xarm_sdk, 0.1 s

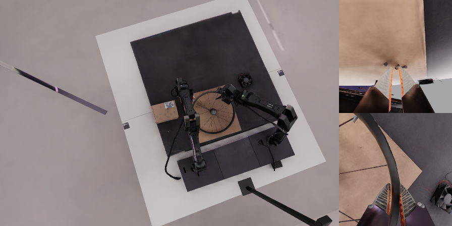R 412 -66 105, 40 1 -92, 60 -75 26, 14. L 474 132 21, -21 -54 -81, 87 -48 9, 11. Camera 196 416 1303, 18 -6 -98, -33 -94 0
right.set_servo_cartesian([411.9, -66.1, 105.2, 164.2, -17.8, 43.6])
right.set_gripper_position(131)
left.set_servo_cartesian([473.7, 132.0, 21.5, 173.5, 35.0, 57.3])
left.set_gripper_position(101)

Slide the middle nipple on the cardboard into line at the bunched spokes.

right.set_servo_cartesian([412.9, -63.9, 106.3, 164.4, -18.0, 43.7])
right.set_gripper_position(88)
left.set_servo_cartesian([478.9, 131.3, 25.8, 172.4, 34.2, 56.7])
left.set_gripper_position(107)
